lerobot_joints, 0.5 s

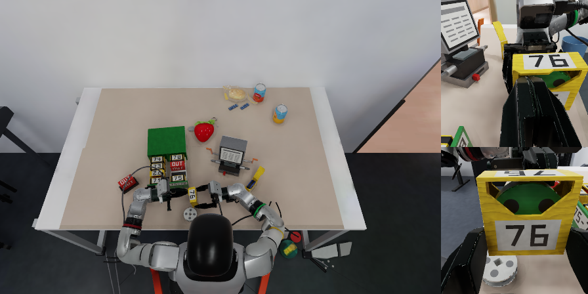R joints -52 -33 55 13 49 -4 56, 244 79 99, -19 97 -12, 98 19 -2, 62. L joints -14 53 0 -3 -48 6 -73, 257 115 135, 21 -97 -8, -98 -21 0, 0. Camera -108 -15 1107, 51 1 -86, 5 -100 2
{"right_j1.pos": -51.9, "right_j2.pos": -33.0, "right_j3.pos": 55.1, "right_j4.pos": 13.4, "right_j5.pos": 49.1, "right_j6.pos": -3.6, "right_j7.pos": 55.8, "right_grip.pos": 74, "left_j1.pos": -13.9, "left_j2.pos": 53.1, "left_j3.pos": 0.0, "left_j4.pos": -3.3, "left_j5.pos": -48.4, "left_j6.pos": 6.4, "left_j7.pos": -73.3, "left_grip.pos": 0}

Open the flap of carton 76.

{"right_j1.pos": -51.9, "right_j2.pos": -33.0, "right_j3.pos": 55.1, "right_j4.pos": 13.4, "right_j5.pos": 49.1, "right_j6.pos": -3.8, "right_j7.pos": 55.8, "right_grip.pos": 70, "left_j1.pos": -11.6, "left_j2.pos": 59.3, "left_j3.pos": 6.4, "left_j4.pos": -12.1, "left_j5.pos": -56.3, "left_j6.pos": 13.9, "left_j7.pos": -69.7, "left_grip.pos": 1}
